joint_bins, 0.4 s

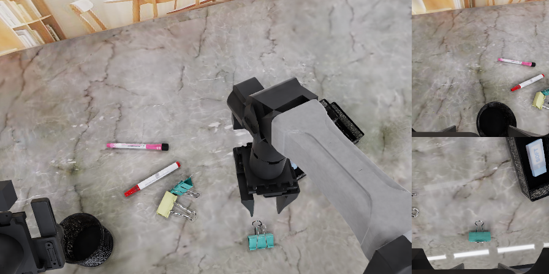R joints 11 109 91 -81 -3 20, 272 -148 108, -15 2 -99, -16 -99 1, 47. L joints 4 67 63 -40 8 7, 309 224 194, 72 -9 -69, -13 -99 0, 74. Camera 147 1 742, 42 -12 -90, -27 -96 0

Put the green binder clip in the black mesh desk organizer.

127 127 127 128 126 128 159 135 129 129 127 125 125 255
